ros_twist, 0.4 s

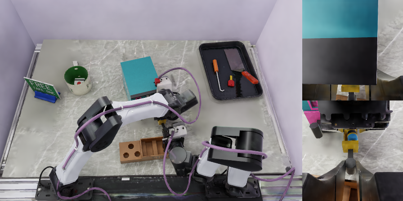R 213 -69 68, 95 26 -15, 26 -97 0, 18. L 300 -47 67, 62 17 -76, 27 -96 0, 35. Camera -174 22 975, 50 -3 -87, -2 -100 3

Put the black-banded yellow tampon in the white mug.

right_twist: {linear: {x: 0.000, y: 0.000, z: 0.000}, angular: {x: 0.00, y: 0.00, z: 0.00}}
right_gripper: {position: 0.000}
left_twist: {linear: {x: 0.000, y: 0.002, z: -0.001}, angular: {x: 0.01, y: -0.01, z: 0.00}}
left_gripper: {position: 0.034}
